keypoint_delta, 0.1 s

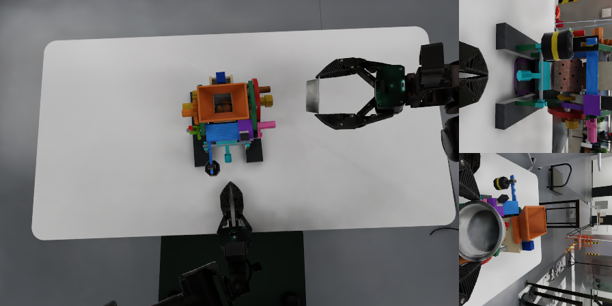R 166 603 219, -92 38 6, 7 0 100, 78. L -5 840 49, -8 29 95, 100 0 8, 0. Camera 867, -1 99 17, 100 1 0

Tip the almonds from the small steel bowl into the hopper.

R525506501511522515510522486 L500500500505500501496500500
